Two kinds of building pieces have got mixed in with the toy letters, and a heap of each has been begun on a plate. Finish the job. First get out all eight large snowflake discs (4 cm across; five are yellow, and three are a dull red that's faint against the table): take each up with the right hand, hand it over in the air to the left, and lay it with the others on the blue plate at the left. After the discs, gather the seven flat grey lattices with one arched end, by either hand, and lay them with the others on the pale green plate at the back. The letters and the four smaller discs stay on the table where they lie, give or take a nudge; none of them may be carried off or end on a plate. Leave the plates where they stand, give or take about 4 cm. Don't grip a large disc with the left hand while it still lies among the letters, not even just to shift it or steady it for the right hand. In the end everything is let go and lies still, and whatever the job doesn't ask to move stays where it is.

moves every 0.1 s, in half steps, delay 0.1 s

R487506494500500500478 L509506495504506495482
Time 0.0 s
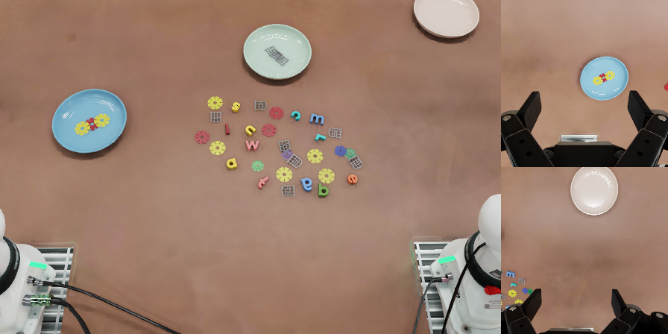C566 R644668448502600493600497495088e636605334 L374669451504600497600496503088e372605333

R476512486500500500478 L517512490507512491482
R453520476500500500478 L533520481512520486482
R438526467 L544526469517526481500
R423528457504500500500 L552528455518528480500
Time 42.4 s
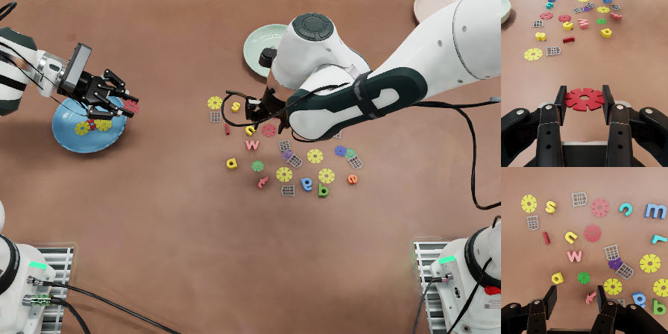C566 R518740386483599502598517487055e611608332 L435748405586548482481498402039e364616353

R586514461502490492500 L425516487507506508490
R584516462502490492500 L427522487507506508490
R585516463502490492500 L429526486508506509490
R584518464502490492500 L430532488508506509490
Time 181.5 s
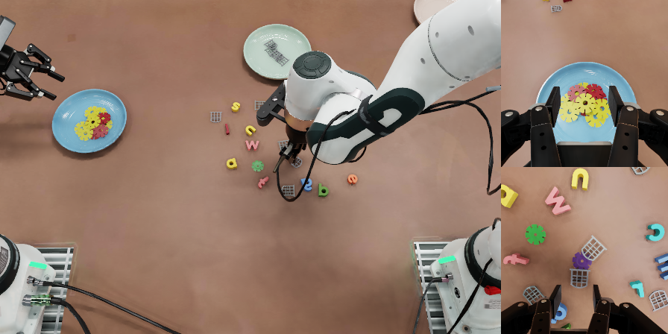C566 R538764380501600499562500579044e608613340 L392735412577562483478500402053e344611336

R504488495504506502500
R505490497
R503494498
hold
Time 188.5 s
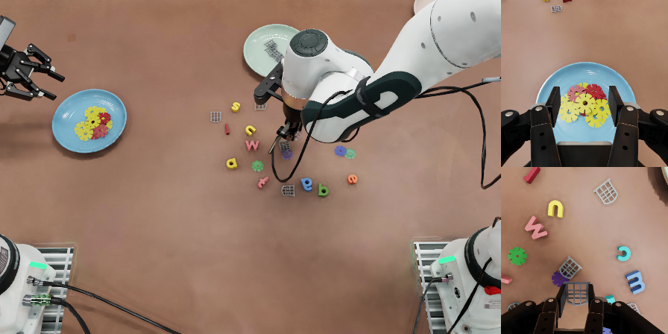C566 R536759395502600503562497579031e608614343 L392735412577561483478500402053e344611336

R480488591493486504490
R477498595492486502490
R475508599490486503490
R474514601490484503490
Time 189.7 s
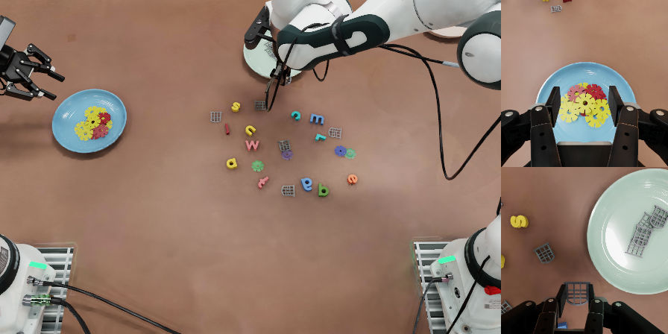C566 R531758435501600501547499588031e605631363 L392735412577561483478500402053e344611336

R482550606498482501490
R482556603498484501490
R484556591498484501490
R484556579498486501490
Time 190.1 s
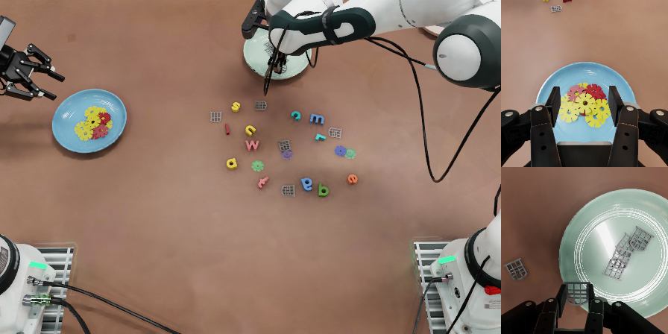C566 R529762447501600500542499591031e602641369 L392735412577561483478500402053e344611336

R486546559498488501490
R487536545500490500490
R490522529500490500490
R492510518502492499490
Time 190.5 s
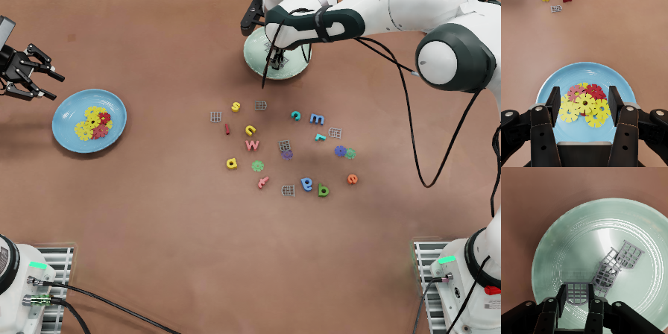C566 R528770456500600499539500592031e600653374 L392735412577561483478500402053e344611336

R495504512502492499490
R499500510502492499490
R501502509500492500514
R501502509500492500513
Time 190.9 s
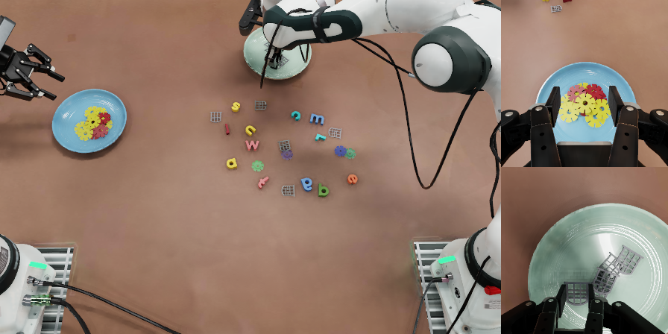C566 R527770457500600500539500592031e599655375 L392735412577561483478500402053e344611336

R500502507500494500513
R499504505500496500508
R499506503
R498504501
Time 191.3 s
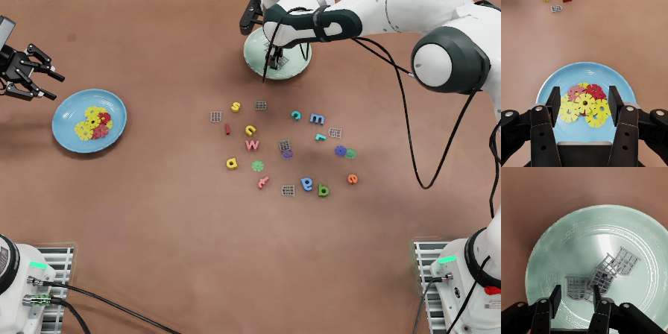C566 R528770458500600500536500593044e599655375 L392735412577561483478500402053e344611336

hold
hold
hold
hold
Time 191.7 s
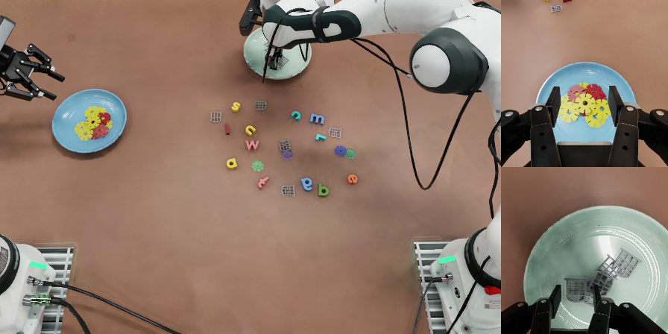C566 R527771458500600500536500593044e599656375 L392735412577561483478500402053e344611336

hold
R501482495
R501466490
R502446468
R503428447499496498500
R508424419499494498500
R513428397497492499500
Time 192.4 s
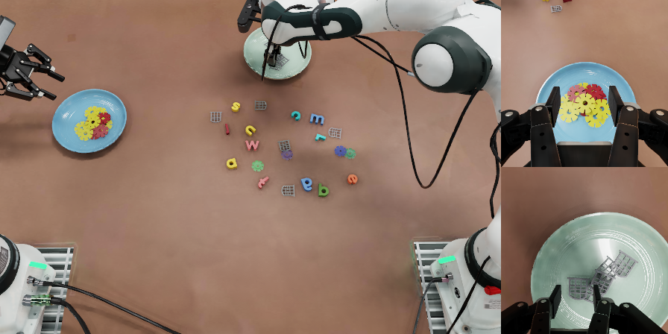C566 R526766457500600501534499594044e599652374 L392735412577561483478500402053e344611336

R521440383497492499500
R524450376498494501500
R526462375499494503500
R526468375499496503500
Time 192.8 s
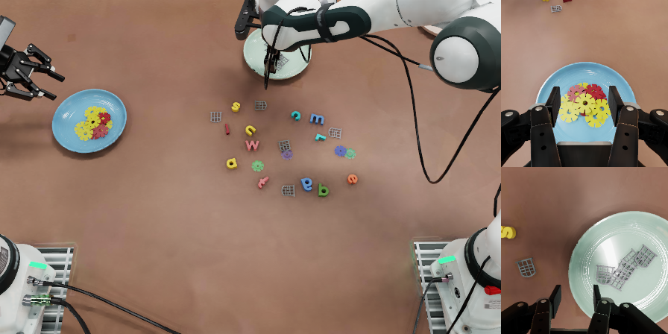C566 R525759447501600500529500596044e601642369 L392735412577561483478500402053e344611336

R527474377499496503500
R527476377499498503500
R525478378501498502500
R525480378502498503500
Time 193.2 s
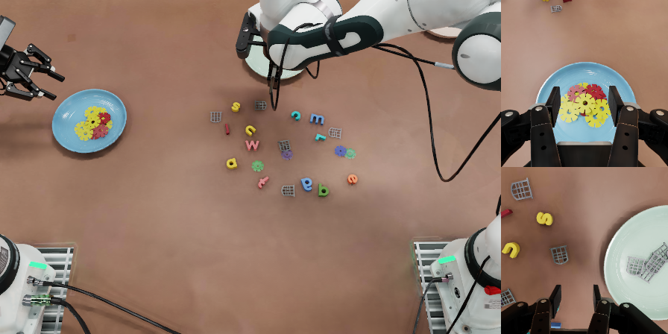C566 R526756432502600499523500597044e603632363 L392735412577561483478500402053e344611336

R526482380502498503500
R529482380502498503500
R529484380502498503500
R528486383502498503500
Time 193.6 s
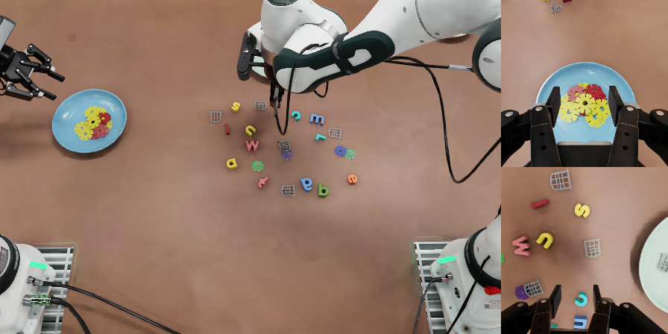C566 R526755415502600499517500599044e605624356 L392735412577561483478500402053e344611336

R528490383502498503500
R528492383502498503500
R528494383502500503500
R528494386502500503500
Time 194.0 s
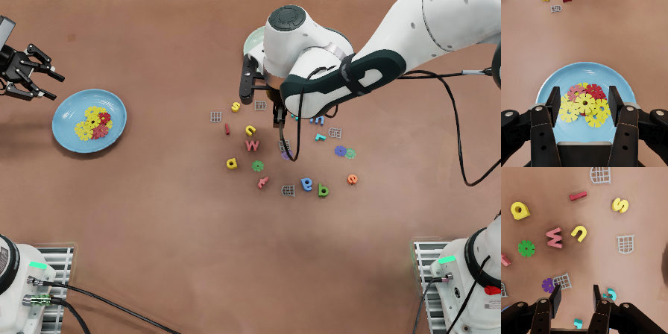C566 R527756400501600499511501599044e607619350 L392735412577562483478500402053e344611336

R528496386501500502500
R526498387501500502500
R526500387502500503500
R525502390502500503500
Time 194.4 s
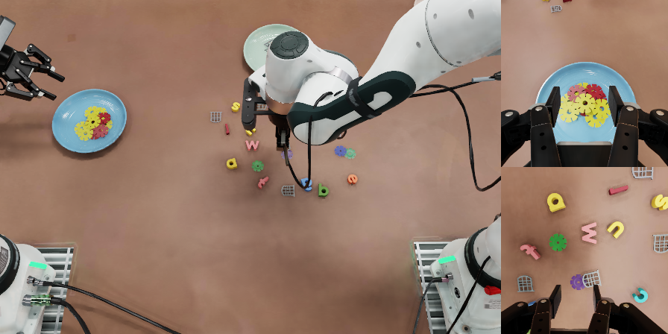C566 R527757385502600499506501600044e607615344 L392735412577562483478500402053e344611336

R527498419
R526498426504502502500
R524500435
R522500436504504502500
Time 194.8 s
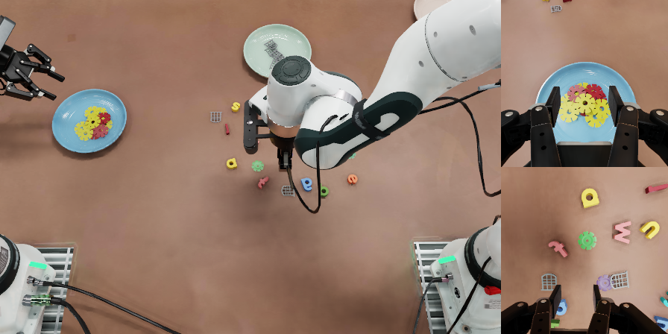C566 R528759373502600499502501600044e607613340 L392735412577562483478500402053e344611336

R523498449504504502500
R523498456504504502500
R524498465505506504500
R523498468505506504500
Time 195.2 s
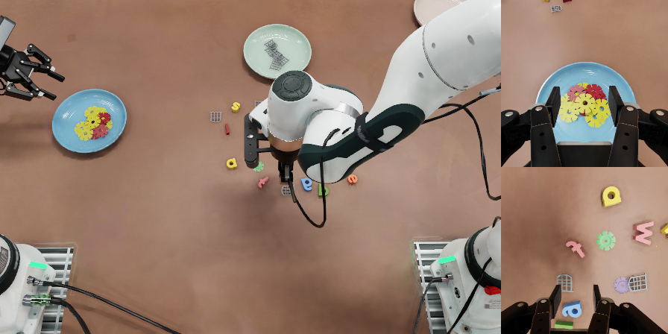C566 R528761366502600498500502600044e606613339 L392735412577562483478500402053e344611336

R523498468505506504500
R522496471505506501500
R521496473505506501500
R520496474505506501500
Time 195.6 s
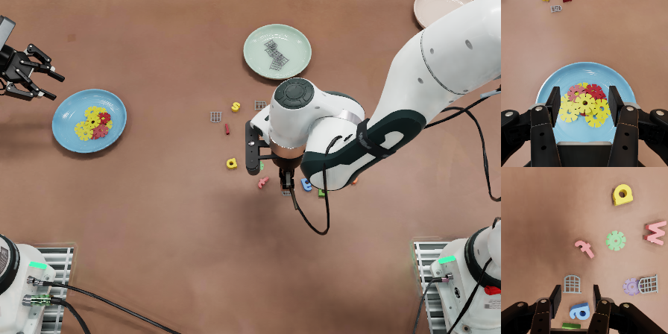C566 R529762362501600497500503600044e606613338 L392735412577562483478500402053e344611336

R521496476506504503500
R521494481506506503500
R522492487506506503500
R523490491506506503500
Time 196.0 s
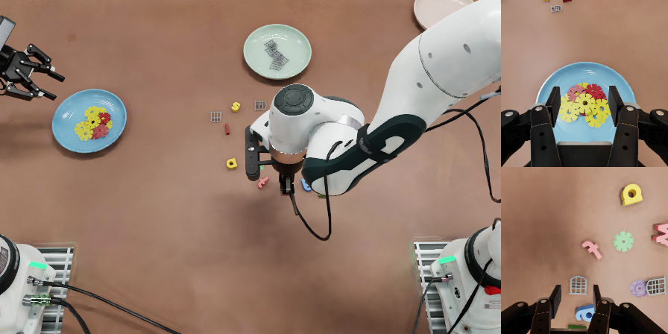C566 R528763360501600497499503600044e605613338 L392735412577562483478500402053e344611336

R520490495506506503500
R520488495506506503500
R520488495506506503500
R523490496505504501500
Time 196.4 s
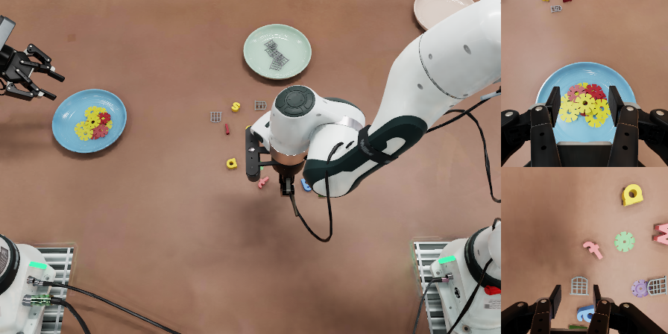C566 R528763359500600498500502600044e606612337 L392735412577562483478500402053e344611336

R521492497
R515496498
R506498499
hold
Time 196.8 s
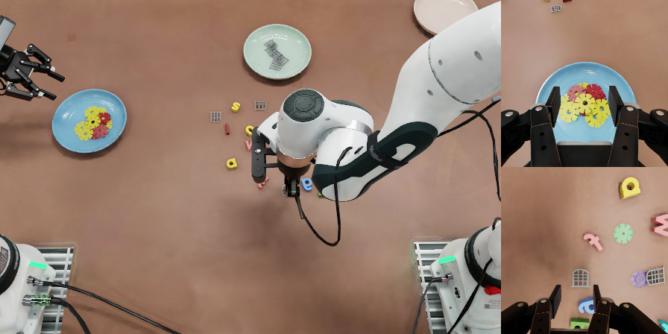C566 R532761359500600500501499600044e607610334 L392735412577562483478500402053e344611336

R494504501
R494506501
R494506501
R493506500
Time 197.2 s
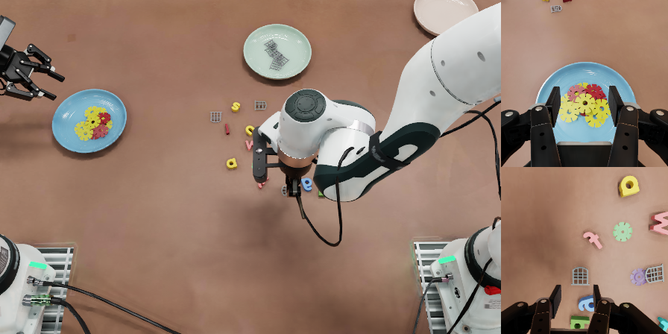C566 R532761359500600501502499600044e608610334 L392735412577562483478500402053e344611336

R493506500
R493506500
R493506500
R493506500
R493506500
R496506500
R497504499
hold
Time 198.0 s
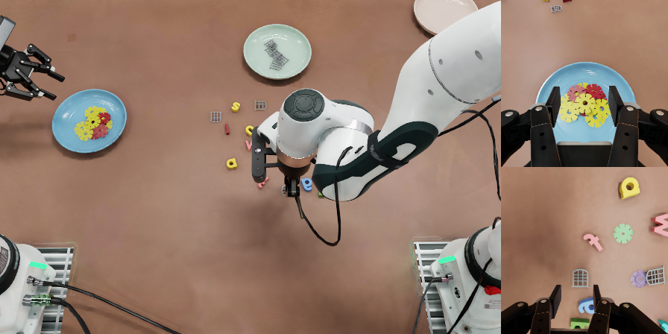C566 R531762359500600500502500600044e607610334 L392735412577562483478500402053e344611336

hold
hold
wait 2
R502518503
R503534505
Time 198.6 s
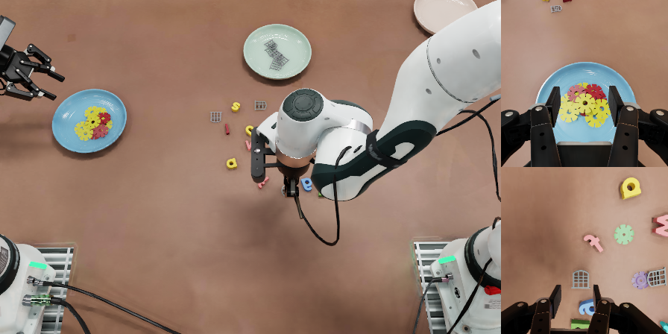C566 R531762359500600500501500600044e607611336 L392735412577562483478500402053e344611336

R501546506
R499542503
R495540499
R492534495
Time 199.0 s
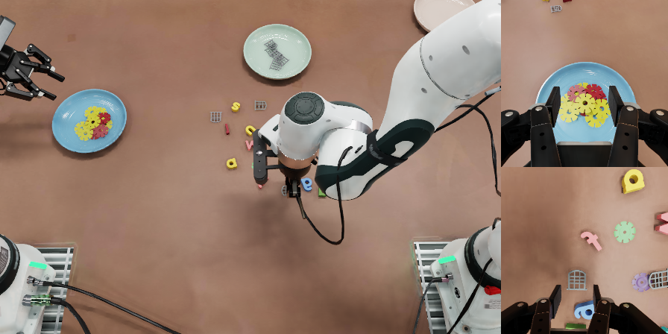C566 R532767360500600500500500600044e606613339 L392735412577562483478500402053e344611336

R491530496
R494526497
R495524499
R495524499
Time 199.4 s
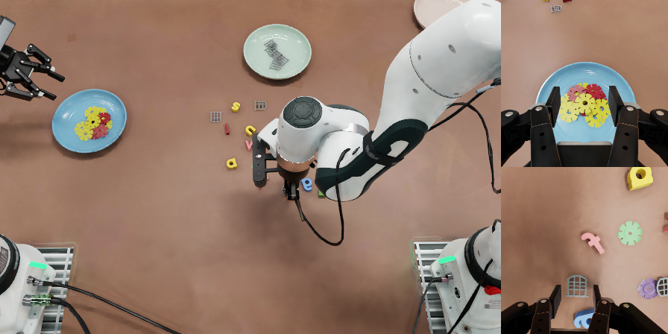C566 R532771360500600499500501600044e603615342 L392735412577562483478500402053e344611336

R495520499
R496514498
R496508498
R497504499
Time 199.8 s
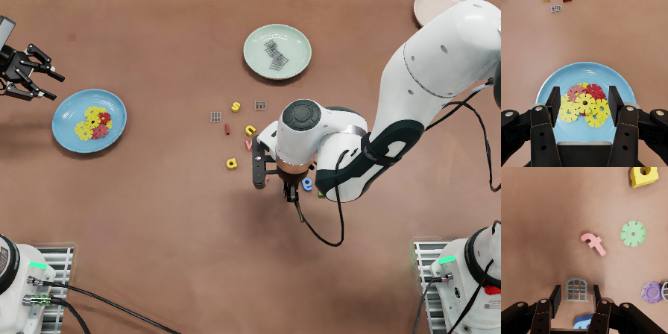C566 R532773360500600499500501600044e602617343 L392735412577562483478500402053e344611336

R496502500
R497506499
R497508499
R499508498
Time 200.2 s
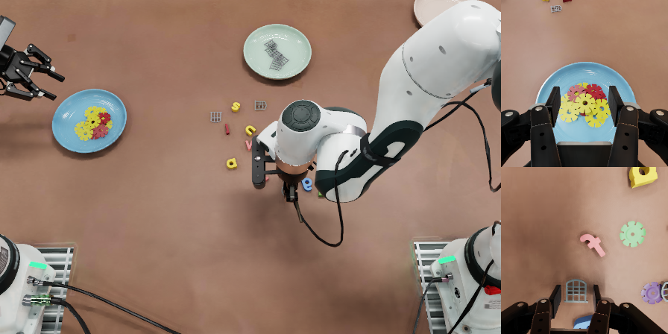C566 R531773360500600499501501600044e601617343 L392735412577562483478500402053e344611336

R499506498
hold
hold
hold
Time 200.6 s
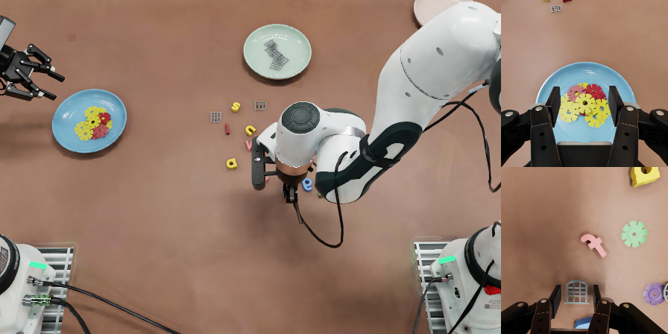C566 R531774359500600500501500600044e601617343 L392735412577562483478500402053e344611336

hold
R500504500500502500493
R500504500500502500493
R500504500500500500493
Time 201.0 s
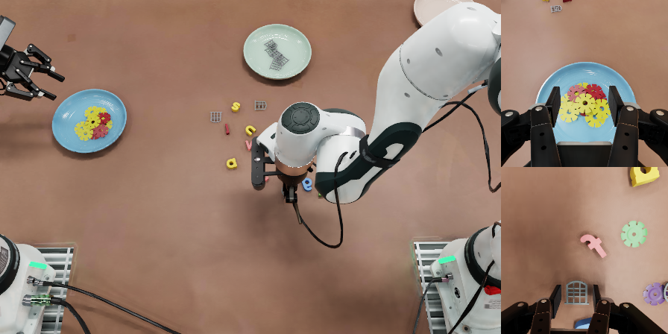C566 R531774359500600500502500600044e601617343 L392735412577562483478500402053e344611336

hold
R500502500500500500462
R500502500500500500462
R500502500500500500464
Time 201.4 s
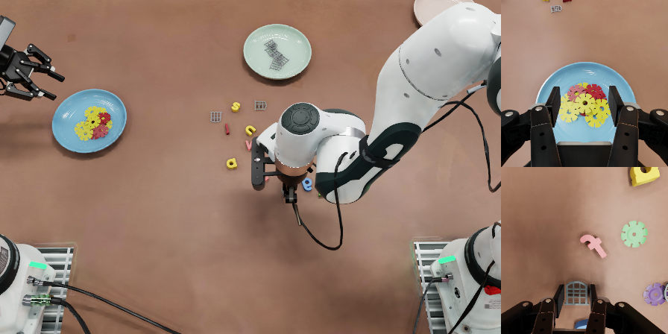C566 R531775359500600500502500600033e600618343 L392735412577562483478500402053e344611336

R500500500
hold
hold
R500500500500500500514
hold
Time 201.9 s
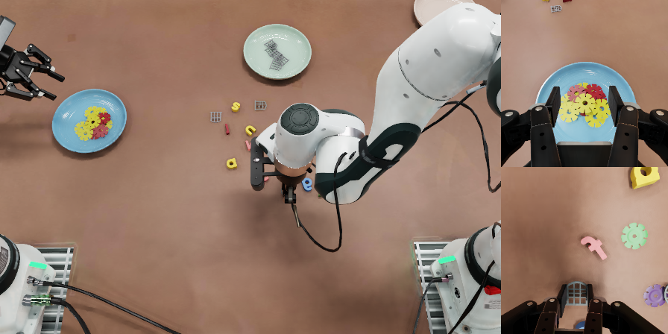C566 R531774359500600500502500600029e600618343 L392735412577562483478500402053e344611336

hold
R502502499500500500496
R500502500500500500489
R500502500500500500490
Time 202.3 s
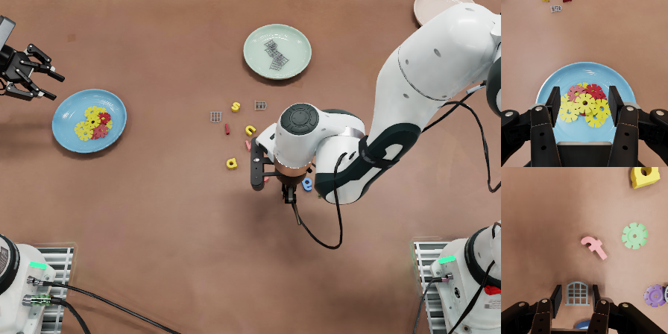C566 R531775359500600500502500600038e600618343 L392735412577562483478500402053e344611336

R500500500
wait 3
R500500500
R500502500
hold
hold
R500502500500500500468
R500502500500500500468
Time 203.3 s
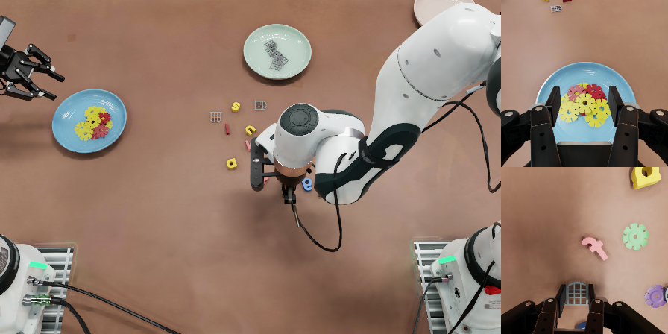C566 R530775359500600500502500600032e600618343 L392735412577562483478500402053e344611336

R500502500500500500469
R503498501500500500471
R502496499500500500471
R502496499500500500471
R502496499
R502496499
R502496499
R502496499
R502496499
R502496499
R502496499
R502496499
R502496499
R502496499
R502496499
R502496499
R503478501
R502462503
R504438519500502500490
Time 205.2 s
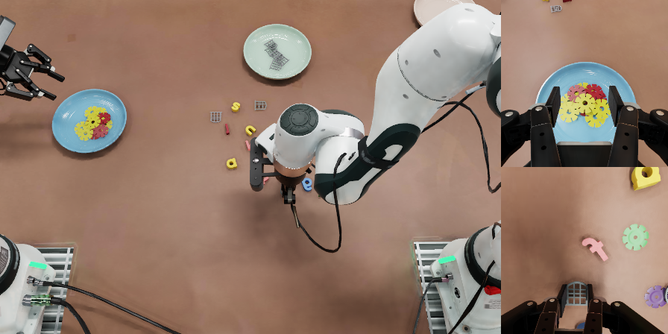C566 R530774359500600500502500600029e600618343 L392735412577562483478500402053e344611336

R509418534500504500490
R517412560501508497490
R524414576501512497490
R527428584500514496490
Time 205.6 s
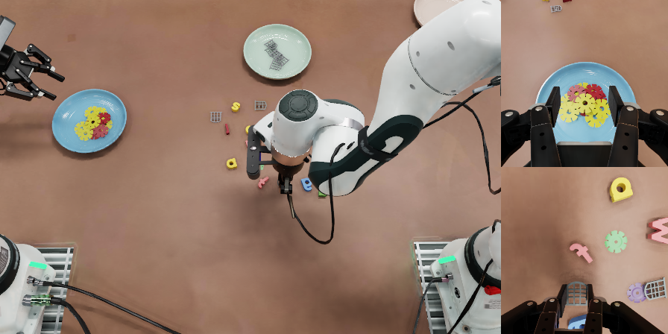C566 R528767365498600500506500600029e604615342 L392735412577562483478500402053e344611336

R524440583498516497490
R521452583496516498490
R518460582496516498490
R517466583496516498490
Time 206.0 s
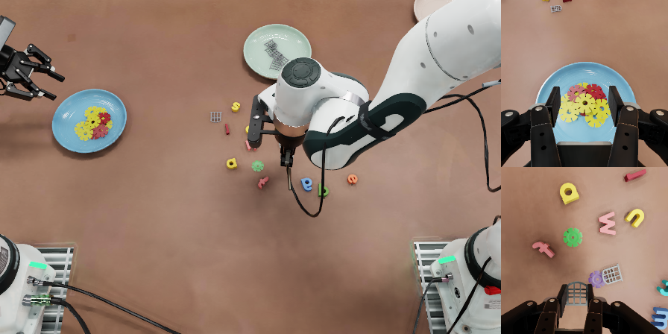C566 R530761379499600502515498599029e608614342 L392735412577562483478500402053e344611336

R514472582495518499490
R509478583493518500490
R505484583491518501490
R503490584491518501490
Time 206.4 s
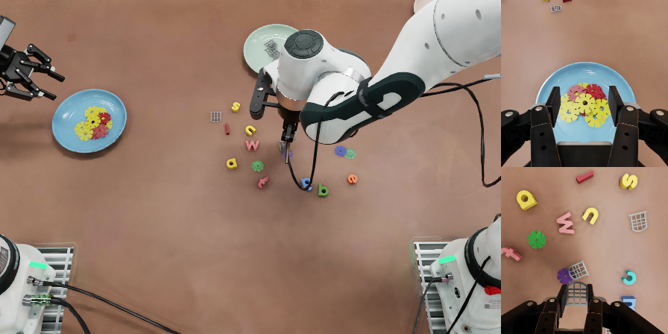C566 R533757393500600504526496597029e609614344 L392735412577562483478500402053e344611336

R502496585491518501490
R499498584489518502490
R498498583489520502490
R496500584490520503490
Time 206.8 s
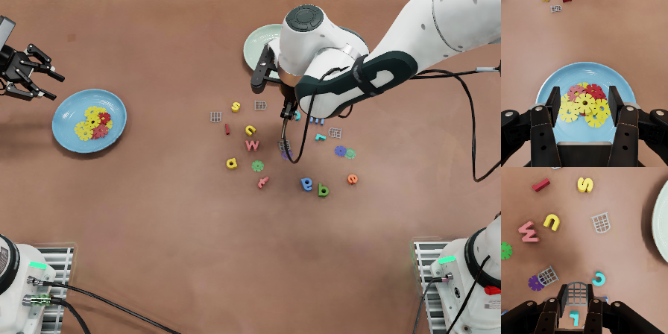C566 R534756408501600504535496594029e609618349 L392735412577562483478500402053e344611336

R494500585490520503490
R494500585490522503490
R494502585490522503490
R493502583490522503490
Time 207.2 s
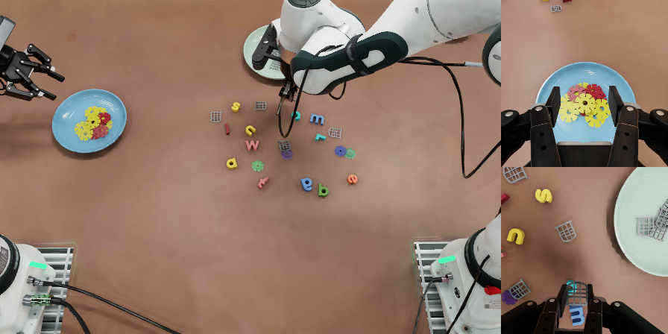C566 R535757421501600504542496590029e608622355 L392735412577562483478500402053e344611336

R492504584490522503490
R492506584490522503490
R490508585491524505490
R487512584491524505490
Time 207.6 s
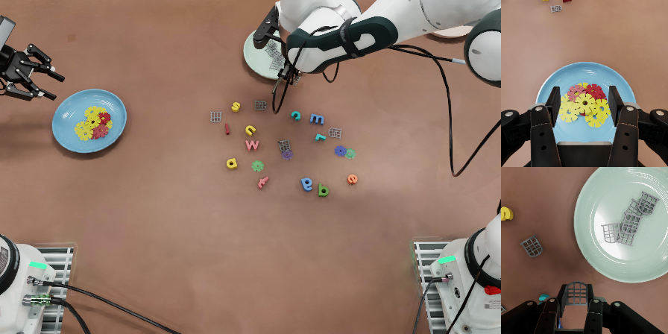C566 R537758437502600504553496585029e607629362 L392735412577562483478500402053e344611336

R487514584491524505490
R486518583491522505490
R484520584491522505490
R483526582491520505490
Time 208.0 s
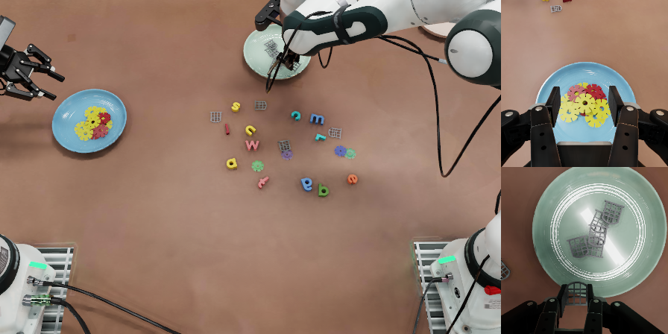C566 R538762451503600504562495579029e605638368 L392735412577562483478500402053e344611336

R482530580491520505490
R480532568492518507490
R477530555492514507490
R475522536492510507490
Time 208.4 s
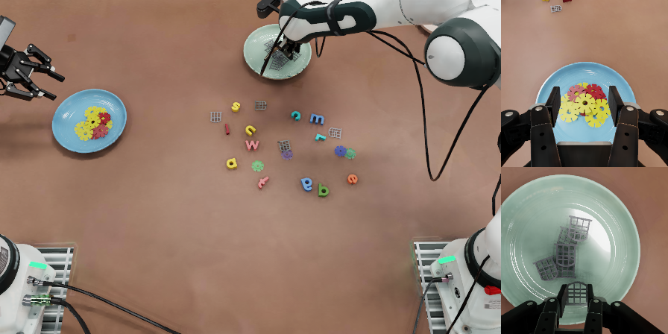C566 R540766462503600503568495573029e603648374 L392735412577562483478500402053e344611336

R476514521492508507490
R476500510492506507490
R478490499492504507490
R480484493492504507490
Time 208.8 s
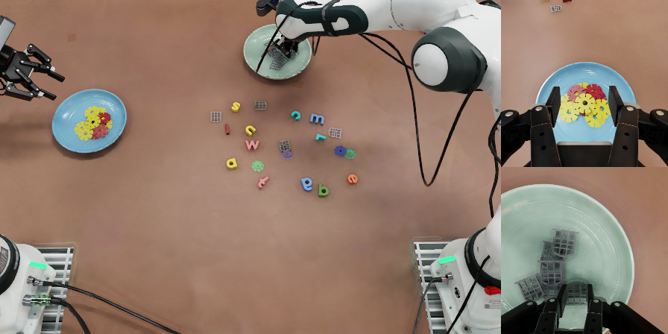C566 R539772468503600503571496570029e601657377 L392735412577562483478500402053e344611336

R482482490491502505490
R484482489491502505515
R484482489491502505515
R486486492494500506515
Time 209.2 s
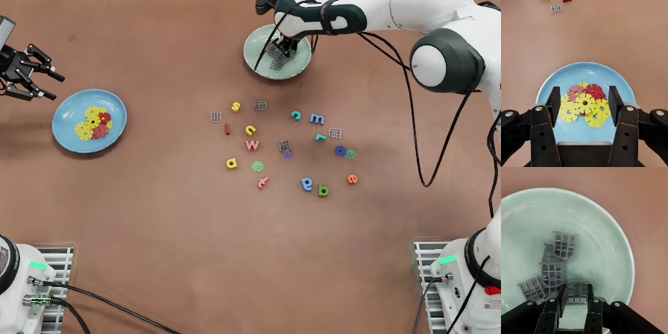C566 R538771468502600502572497569032e601658377 L392735412577562483478500402053e344611336

R492492495496498505508
R498496497
hold
hold
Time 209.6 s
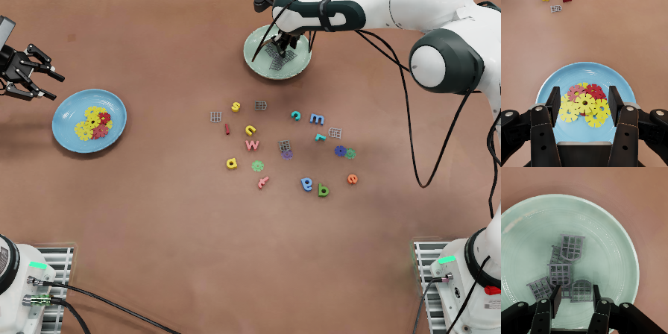C566 R536770467500600500572500569044e601658377 L392735412577562483478500402053e344611336

hold
hold
hold
hold
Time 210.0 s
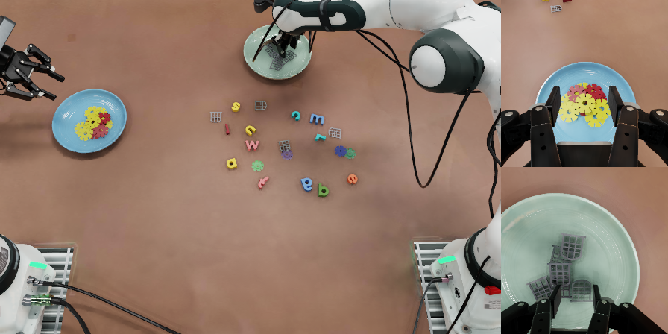C566 R537770467500600500572500570044e601658377 L392735412577562483478500402053e344611336

R500482496
R496466493
R483444480500506500500
R471424466500512500500
R456422449499520498500
R449428433501528497500
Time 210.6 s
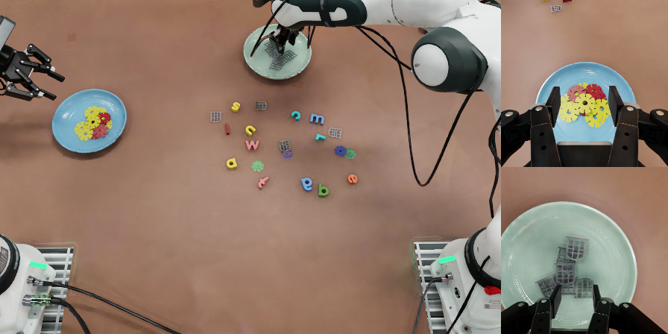C566 R534764467499600500573501568044e600655375 L392735412577562483478500402053e344611336

R443444420500532496500
R443458415500532496500
R446470416500534496500
R449476418500534496500
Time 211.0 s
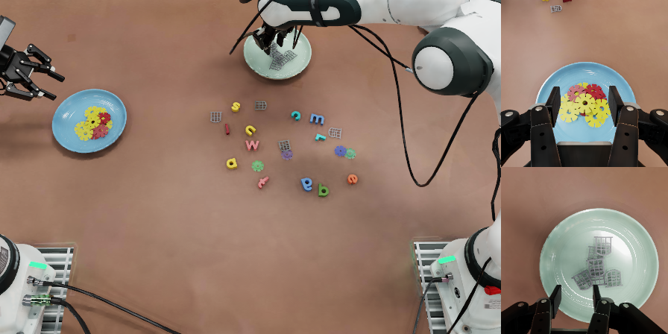C566 R525757459498600500580502560044e598650372 L392735412577562483478500402053e344611336

R450482420501534495500
R450484423502534496500
R450488423502534496500
R449490426502536496500
